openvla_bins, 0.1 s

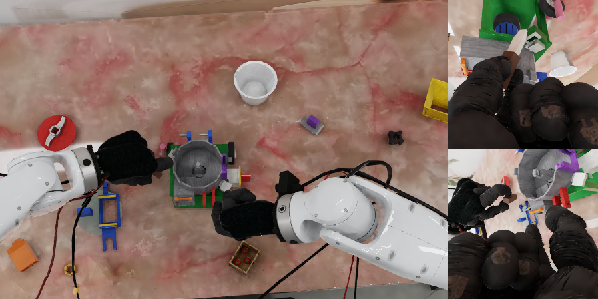R 8 99 1009, -17 -17 97, 94 -31 11, 23, tips 13 -128 197, 9 -164 196, 8 -122 129, 21 -120 123, 32 -118 111. L -134 47 1089, 48 51 71, 61 -78 15, 9, tips 0 131 184, -4 157 186, -1 122 126, 9 123 120, 18 125 100. Camera 1214, 0 -35 -94

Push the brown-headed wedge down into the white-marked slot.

128 128 128 128 128 128 67 128 128 128 128 128 128 128 128 128 128 128 128 128 128 128 132 120 131 111 141 118 0 128 128 128 128 128 128 128 128 128 128 128 128 128 128 128
